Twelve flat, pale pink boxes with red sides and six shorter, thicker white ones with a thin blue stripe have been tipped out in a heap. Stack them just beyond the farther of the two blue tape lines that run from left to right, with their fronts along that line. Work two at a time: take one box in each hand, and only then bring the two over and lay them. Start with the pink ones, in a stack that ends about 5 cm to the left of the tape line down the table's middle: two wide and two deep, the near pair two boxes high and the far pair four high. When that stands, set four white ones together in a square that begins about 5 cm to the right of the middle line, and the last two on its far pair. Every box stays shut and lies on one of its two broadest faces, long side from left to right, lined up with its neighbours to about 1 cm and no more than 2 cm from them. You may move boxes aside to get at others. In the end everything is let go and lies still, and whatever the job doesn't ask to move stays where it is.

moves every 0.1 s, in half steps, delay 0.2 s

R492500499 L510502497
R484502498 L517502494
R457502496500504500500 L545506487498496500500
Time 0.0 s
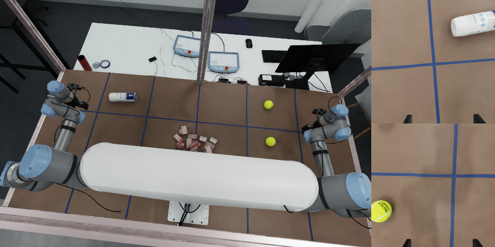C565 R715849395493600494600506494087 L326836436504599511598498482087

R433504495500506500500 L570508481498494500500
R397506493498508498500 L610512470496490500500
R368508490498512498500 L641518459494488501500
R336508487498514498468 L670520450492484503468
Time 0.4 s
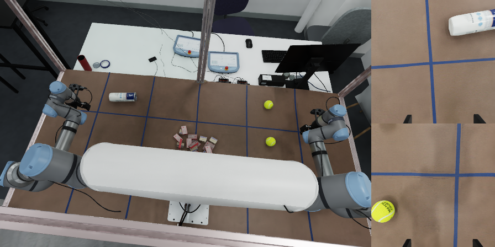C565 R711849394493600494600506492087 L330837435504599511599498483087

R315510485498516498468 L691524444490482503468
R299510485498516498468 L703526441490482503468
R291510484496518498490 L711526438490482501490
R287510482496518498480 L717526437490482501478
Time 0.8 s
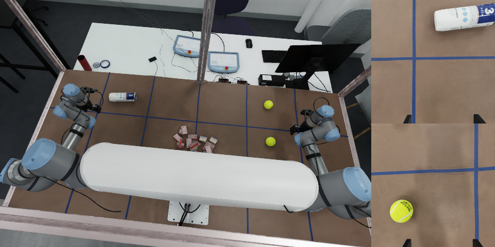C565 R693850393494600493599505487082 L349840430502600508599499490082

R285512480496518498495 L719526437490482501495
R283510482496518498500 L720526435490480501500
R281510483498518500500 L720526435492480501500
R281510483498518500500 L720526435492480499500
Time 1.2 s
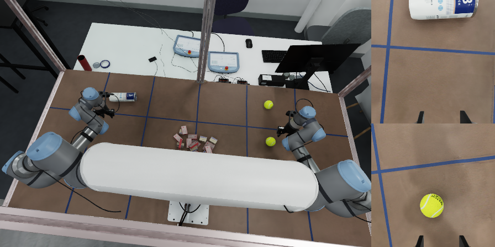C565 R668852391494599491598504479055 L375843423501600503600499497055

R281510483498518500500 L720526435492480499500
R281510483498518500500 L720526435490480499500
R281510481496518498500 L720526435490482499500
R281512481496518498500 L720526435490482499500
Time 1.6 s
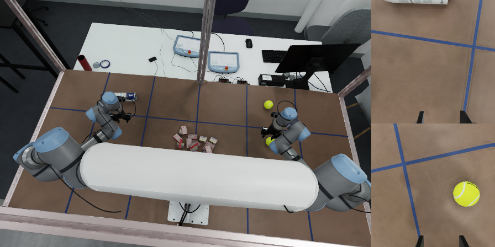C565 R641853389494599491596503471055 L401847415501600500600499506055

R281510481496518498500 L720526433490482499500
R283510480496518498500 L720526433490480499500
R283510480496518500500 L720526433490480499500
R283510480496518500500 L718526435490480499500
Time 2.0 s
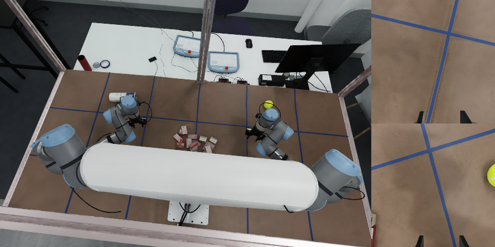C565 R615855387494599490593502464055 L427850407501600495599500514055

R281510481496518500500 L718526435490480499500
R287512482496518500500 L716526435492482499500
R291512482496518498500 L714526435492482499500
R307510482496516498500 L699524441492482499500
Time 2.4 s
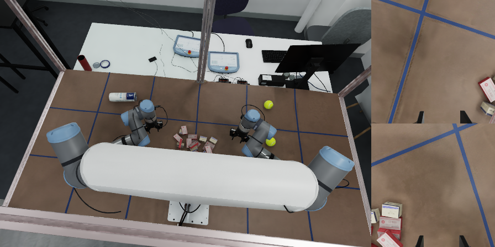C565 R586856385493599488590501456055 L457854399502600491597500523055

R323510484498514498500 L685522444492484497500
R352508485498512500500 L658518453494486499500
R374506489498510500500 L635516460494488499500
R405504492498508500500 L601512469496492498500
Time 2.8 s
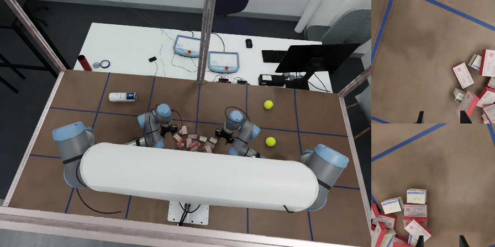C565 R566857383493599488587500451055 L478857393503599488596500529055

R429502493 L574508478496494498500
R455502495 L547504487
R474502497 L529502493
R486502497 L518500496
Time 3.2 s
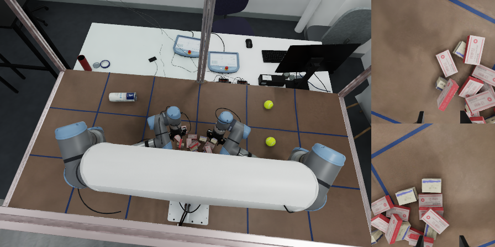C565 R553858382492599487585500448055 L491858389504599486594501533055

R492500499 L510500497
R496500498 L506498497
hold
hold
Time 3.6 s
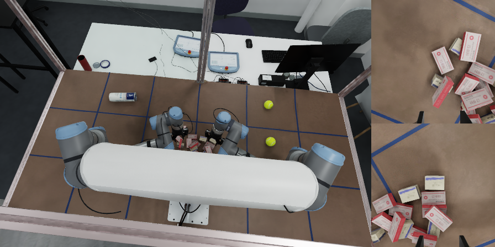C565 R551858382492599487585500447055 L494859388505599486594500534055

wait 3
R500502500500508500500 L499502506
R500504500500516500500 L499506514
R498510496500538500500 L505516532500504502500
R499516494500558500500 L509524551500506502500
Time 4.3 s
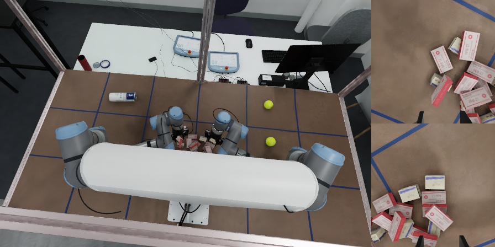C565 R551858382492599487585500447055 L494858388505599485594500533055

R499522490500588500500 L518534577500510500500
R497528486500610500500 L524544598500512500500
R496532484500628500500 L528554618500514500500
R496534482500638500500 L532560631500516500500
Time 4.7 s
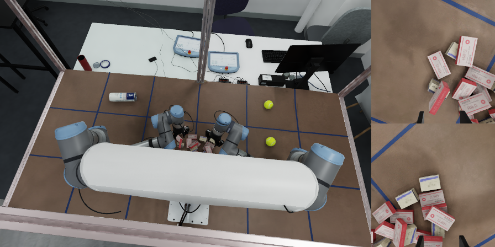C565 R550860381490599489570500429055 L495861393504599485595501531055

R496534482500644502500 L530558632500516502500
R496534482500648502500 L527554626500516502500
R496534482500648502500 L523546608500514502500
R496536482500650502500 L520540594500512500500
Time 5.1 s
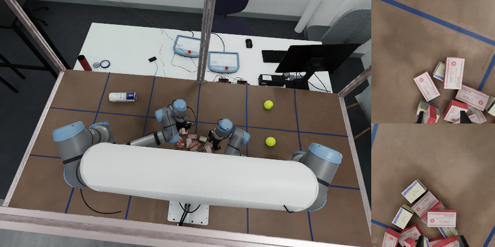C565 R550864379486599496522499402055 L499868407503599485597501525055

R496536482500650502500 L515530571500508500500
R496536482500650502500 L512522553
R496534482500644502500 L508512535
R496532482500638502500 L504506522
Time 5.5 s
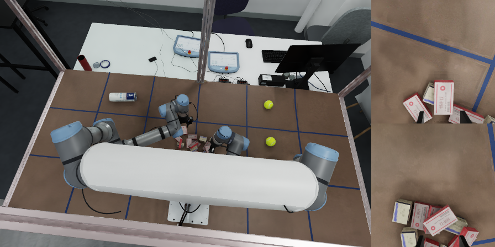C565 R549868377486599505460499408055 L501873418502599485598501520055

R498528484500620500500 L501502514
R499526488500606500500 L501502508
R499518490500580500500 L501500506
R499514494502560500500 L501500506
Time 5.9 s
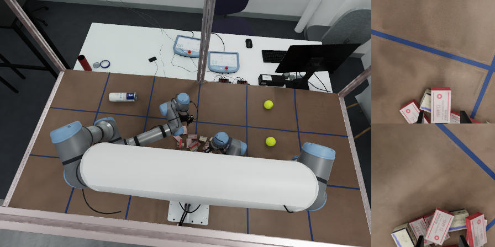C565 R549873375491599512417499445055 L502874421502599485598501519055

R500510496502538500500 L500498504
R500506498500522500500
R500504498500512500500
hold
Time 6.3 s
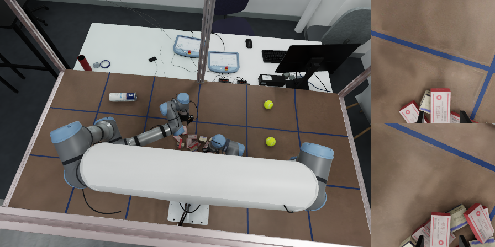C565 R549874374495599515405499470055 L502874422502599485598501519055

hold
hold
hold
hold
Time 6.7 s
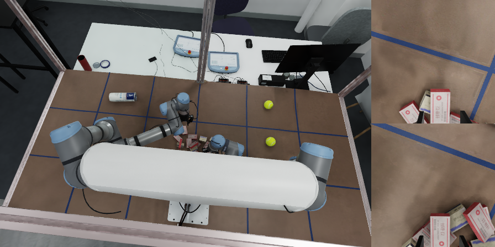C565 R549875374495599515403499474055 L502874422502599485598501519055

R502508502 L500508498
R502518502502500502500 L500514498
R501536506 L502530496
R499552508505500506500 L501548492
R499556508 L501554490
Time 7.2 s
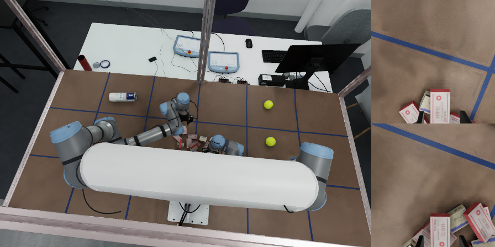C565 R549876374495599515403499474055 L502874422502599485598501519055

R499556508 L501556490
R499548508 L499552490
R499542506 L499548490
R499532506 L497542492
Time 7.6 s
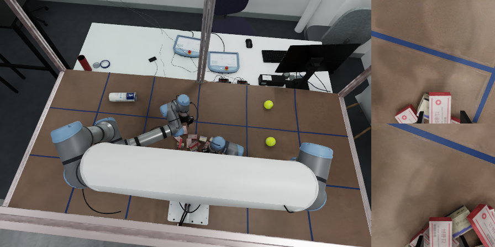C565 R548883375493598516403498474055 L503880421502599485598501519055

R498526504 L497536492
R498516502 L497530494
R498508502 L497524494
R498504500 L498516496
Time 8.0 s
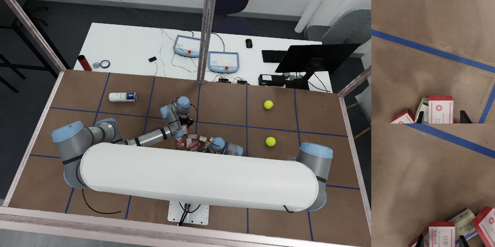C565 R549886376493598517403498474055 L503884421502599485598501519055

L498512496
R498500500500500500471 L498508496498502500471
R500500500500500500471 L498508496498502500471
R500500500500500500471 L498506496498502500471
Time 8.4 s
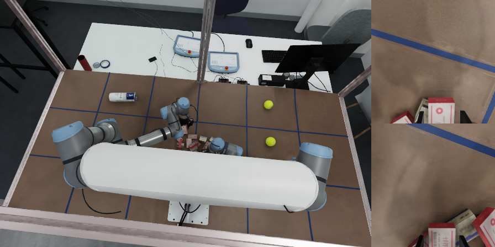C565 R548887376493598517403498474055 L503886421502599485598501519055

L500504496
R500492500500500500483 L500496498500500500481
R500486500500500500489 L500488498500500500489
R500466500500500500462 L500468498500500500462
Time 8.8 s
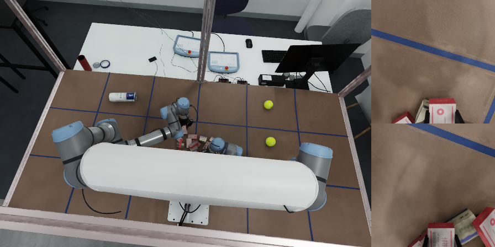C565 R548887376493598517403498474038 L502886420502599484598501518038

R500446500500500500462 L500448498500500500462
R500434502500500500462 L500434502500500500462
R502428504 L498428504
R502438504 L498436504
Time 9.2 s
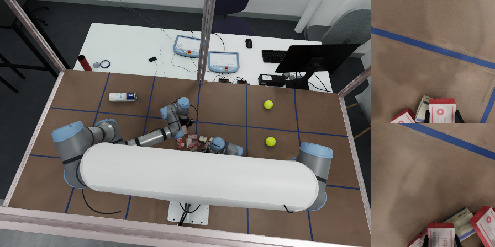C565 R548884376493598517403498474038 L503884420502599484598501518038

R502450502 L498448504
R502466502 L498462504
R500478502 L498476504
R500486502 L498484504
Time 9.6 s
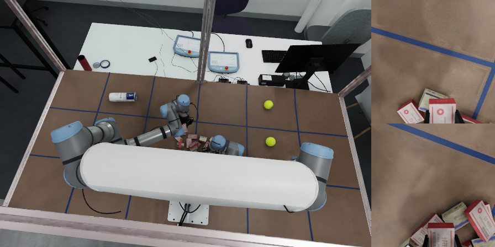C565 R548876376493598516403498474038 L503876420502599484598501518038

R500492502 L500490504
R500494502 L500492504
R502496502 L500494504
R502496502 L500494504
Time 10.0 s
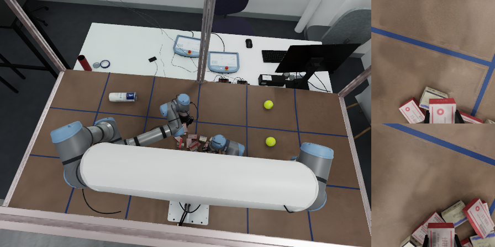C565 R548875376493598516403498474038 L503875420502599484598501518038

L500496504
L500496504
hold
hold
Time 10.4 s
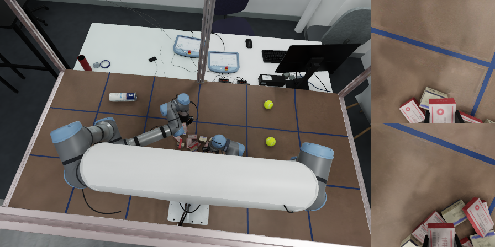C565 R548874376493598517403498474038 L502874420502599484598501518038

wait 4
R497502508500498500490 L498502502500498500490
R494502515 L495504509500496500490
R484504538500490498490 L490506521500488500490
R474504559500486498490 L485506534500482500490
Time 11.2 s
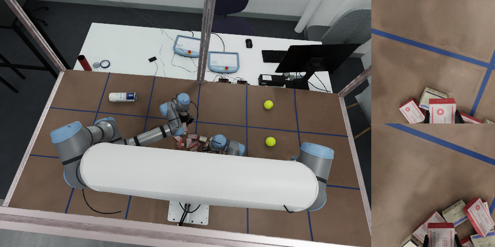C565 R549874376493598517403498474038 L503874420502599484598501518038

R461506589502474496490 L479508550500468500490
R452506614501466494490 L474510563500458500490
R440508641503450492490 L470512578500442500490
R432510662503438490490 L465514588502428500490
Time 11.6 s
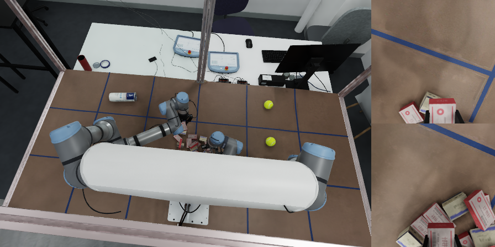C565 R545875384494598516406499467038 L501875425503599485596501528038

R426510679505426489490 L462516598502414500490
R421510689507418487490 L459516605502402500490
R420510695509412487490 L455518609502394500490
R418510698509408487490 L451518612500390500490
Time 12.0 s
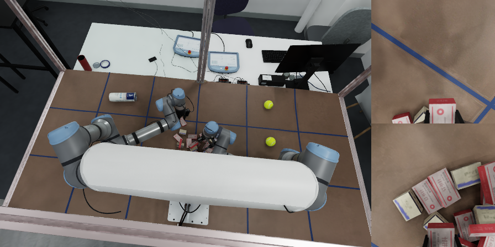C565 R538877401494599516415503447038 L498876434507599487586501551038

R418508698511406489490 L451520610500392500490
R418508700511406489490 L453522607500396500490
R420508695513412491490 L458524601502408500490
R421508689513418493490 L464528596502418500490
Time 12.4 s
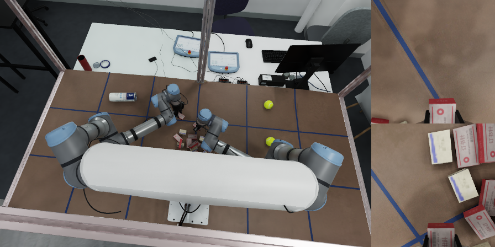C565 R529879424493598517441509420038 L492878447512599492555500584038

R426514675512432495490 L471536584502434500490
R432520658510442495490 L475542573500448500490
R441532629508456497490 L484550554500466500490
R451544604506468497490 L492556539500478500490
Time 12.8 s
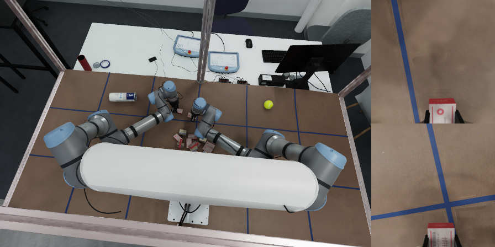C565 R519881447490598519472515405038 L488881459514599497522500597038

R461550570504480500490 L497552524500488500490
R471556545502488500490 L501548514
R481548526502494500490 L504540504
R485542514 L506534499
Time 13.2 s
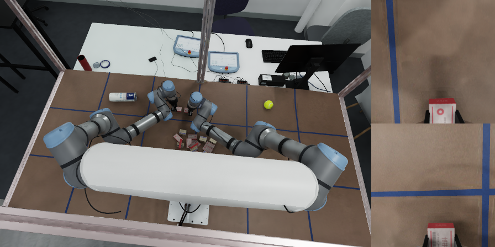C565 R513886460488597519487518402038 L486887465514599499511500599038

R488530503 L504526498
R488522499 L504520496
R490514497 L504514496
R492506497 L504508496
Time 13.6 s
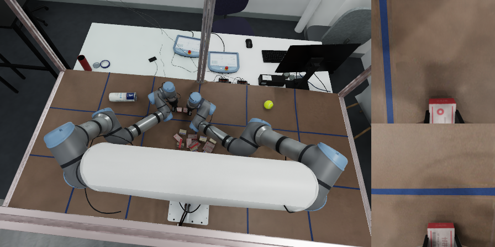C565 R512891463488597520489518402038 L487891465514599499510500600038

R492504497500500500514 L502506496500500500514
R492500499500500500511 L502504496500500500509
R494500499500500500511 L502504496500500500509
R496500498500500500511 L502504496500502500509
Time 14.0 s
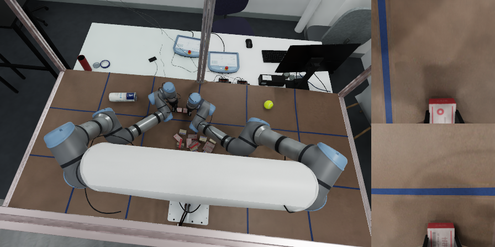C565 R512893463488597520489519402038 L487892465514599499510500600038

R498492498500500500510 L500496498500502500509
R502484496 L498486498
R505464491 L494466499
R515452486 L488448497
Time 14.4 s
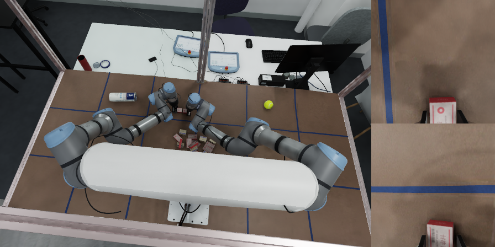C565 R510892463488597520489519402048 L487892465514599499510500599046

R527442473498494500500 L486436483500500498500
R540436462498488502500 L485430469499500494500
R562442439496474504516 L489434437499500488500
R580452417494462505516 L490440407498500482500
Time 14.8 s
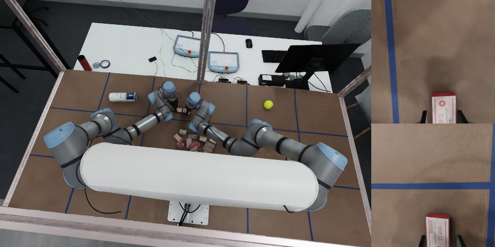C565 R510887460488597520490518402048 L487887464514599499511500599046

R601466391491444507516 L494452370495502472540
R617478371487430507516 L499462339494504464540
R630486356483416508506 L503468317493506454540
R637492345481406506500 L505472302493506448540
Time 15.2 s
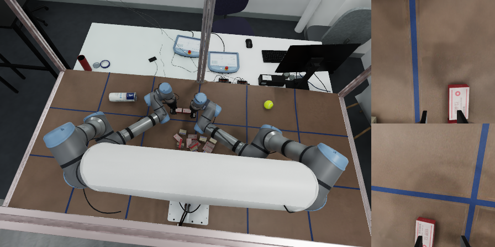C565 R518882451483597515504516401062 L486880454521598498511499599046

R640494343481402506500 L505472296490506447529
R640496341480400504500 L504472292490506445513
R635496349480406502500 L505472298490506447500
R628496356482412502500 L504474305491506451500
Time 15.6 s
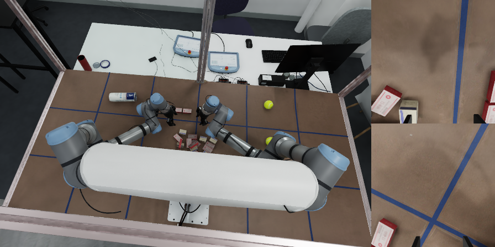C565 R533881433478597500540509409065 L487877431541591495514500599087

R615496371484426500500 L502476323491506457500
R604496383486438499500 L501478341492504465500
R590496402490452499500 L500482365493504473500
R578496415492464499500 L500484387496502478500
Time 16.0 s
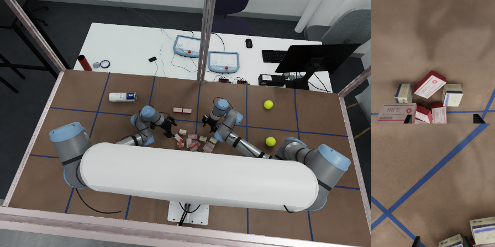C565 R548881415480597484571503430065 L488874408558581490516500599086

R560498435494474499500 L501488415497502486500
R545498451496482498500 L500492438499502490500
R531500467498490500500 L500494462499500494500
R520500480 L500496478
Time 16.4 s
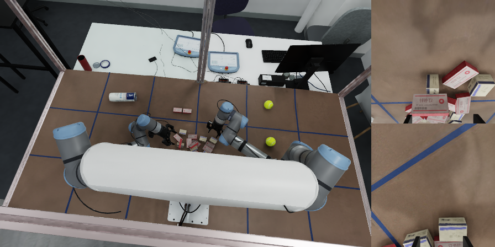C565 R557880405484596478582500443065 L489873393566574488517501598086

R513500489 L499498490
R509500493 L500498496
R506500495
R506500497
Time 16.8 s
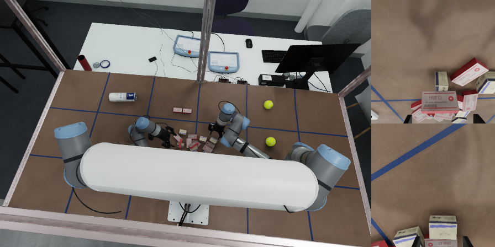C565 R559880402485596477584500445065 L489872390567573488518500598086

hold
hold
hold
hold
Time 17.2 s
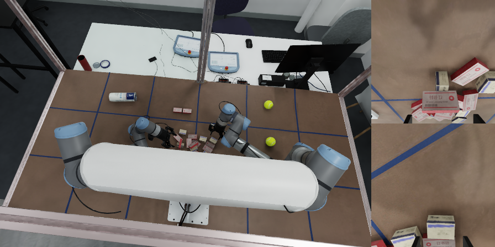C565 R560880402484596477584500445065 L489872389568573488517500598086

hold
R498508500 L504506500
R496516498 L508510499
R493534493498500498500 L518524498
R491552487 L530534495
R488556485 L533538492
R488554485 L535538492
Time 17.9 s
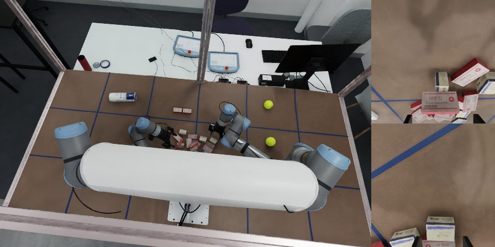C565 R560882401485596476584500445065 L490873389567573488517500598086

R489548487 L533536492
R491542489 L531532493
R491532491 L528528495
R493526493 L524524496
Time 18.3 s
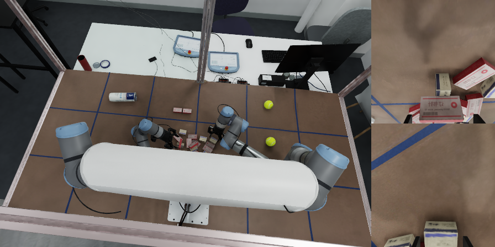C565 R559888400485596476584499445065 L493877389567573488517500598086

R493516495 L518518496
R496510496 L514514497
R496506496 L510510497
R496504498 L506506497
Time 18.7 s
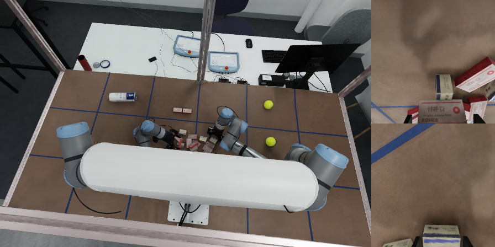C565 R558892399485596476584499445065 L496880388567573488517500598086

R496502498500502500476 L504504498498502500470
R498502498500502500476 L502502498498502500470
R498500498500500500476 L502502498498502500470
hold
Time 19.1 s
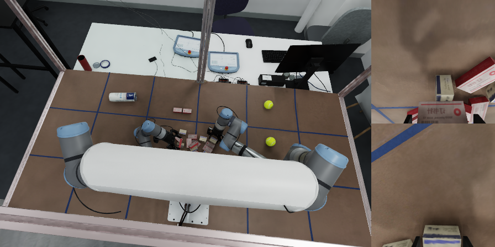C565 R558892399485596476584499445065 L497881388567573488517501598086

R500494500500500500487 L500492502500500500481
R500486500500500500489 L498486502500500500489
R502466500500500500460 L498466502500498500460
R502446500500500500460 L498446502500498500460
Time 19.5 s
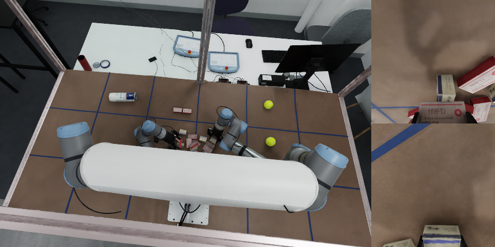C565 R558892399485596476584499445052 L497881388567573486518501598068

R502434502500500500460 L498436502500498500460
R506428503 L498430502
R504438504 L498440502
R504450504 L498450502
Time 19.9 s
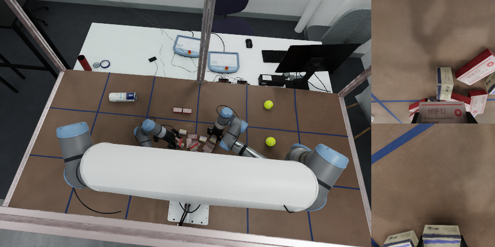C565 R557886399485596476584499445052 L497875388567573487518501598068

R504466504 L498466502
R504480504 L498478500
R504488504 L496488500
R504492504 L496494500
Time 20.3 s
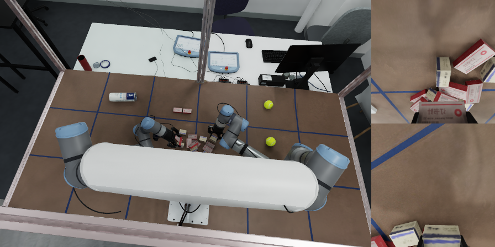C565 R557881399485596476584499445052 L498870388568573487518501598068

R504494504 L496496500
R504496502
R504498502
R504498502
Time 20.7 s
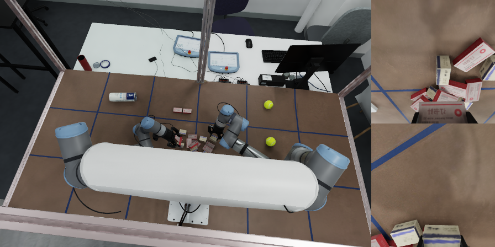C565 R557880399485596476584499445052 L497869388567573487518501598068

hold
hold
hold
hold
